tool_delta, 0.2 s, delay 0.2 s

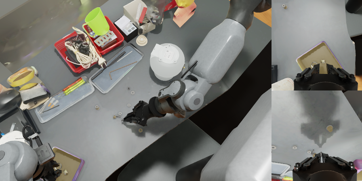R -41 936 250, -65 76 -3, -11 -13 -99, 7. L -256 865 64, 9 99 6, 54 0 -84, 21. Camera 973, 0 93 37, 100 0 0

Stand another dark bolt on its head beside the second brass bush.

R500503488502538552493 L500500500500500500499
